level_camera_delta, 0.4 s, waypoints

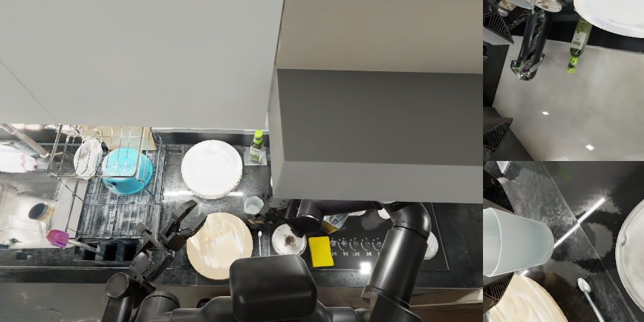R 57 1210 377, -48 81 33, -57 -1 -83, 73. L -121 1035 323, 66 -7 75, -27 -95 16, 88. Camera 1279, 1 90 43, 100 -1 0

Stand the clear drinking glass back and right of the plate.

R503516500500501499459 L500500500500500500501
